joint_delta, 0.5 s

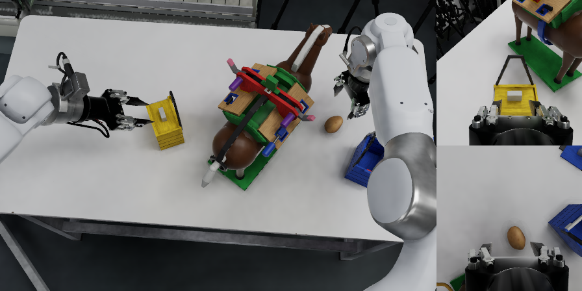R joints 46 70 -128 37 -126 -28 70, 670 -336 100, 3 1 -100, -91 -42 -3, 66. L joints -53 -45 107 -79 -83 8 42, 612 146 142, 27 -66 -70, -93 -38 -1, 46. Camera 184 -41 1081, 35 1 -94, 4 -100 0

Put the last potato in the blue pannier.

R494496501531482511478501 L500500500500500500500501
